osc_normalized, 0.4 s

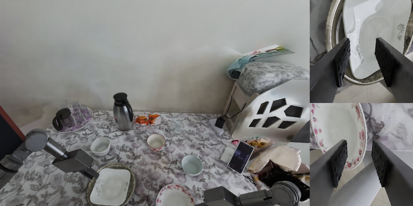R 277 -194 62, 12 60 -79, -19 -77 -61, 30. L 410 297 80, -6 -50 -86, -13 -85 51, 30. Base. Camera 56 1 798, 79 0 -61, 0 -100 0

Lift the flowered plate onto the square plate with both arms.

[0.000, 0.000, 0.000, 0.000, 0.000, 0.000, 0.37, -0.007, -0.079, -0.007, -0.011, 0.009, -0.005, 0.37, 0.000, 0.000, 0.000]
